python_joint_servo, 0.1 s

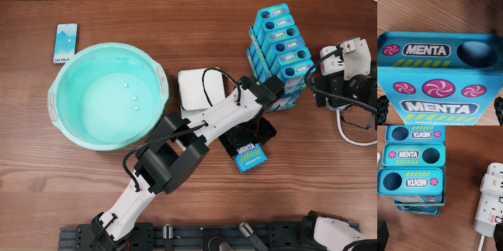R joints -11 75 70 -49 -18 -23, 343 -271 237, 60 18 -78, 28 -96 0, 88. L joints -51 135 107 -69 18 -75, 231 -108 38, -32 -13 -94, 43 -90 -2, 88. Camera 25 43 903, 30 1 -95, -1 -100 -2
right.servo_j([-0.201, 1.310, 1.222, -0.858, -0.309, -0.398])
right.gripper.move(0.088)
left.servo_j([-0.885, 2.358, 1.864, -1.203, 0.322, -1.304])
left.gripper.move(0.088)

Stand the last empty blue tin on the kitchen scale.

left.servo_j([-0.885, 2.356, 1.822, -1.160, 0.321, -1.303])
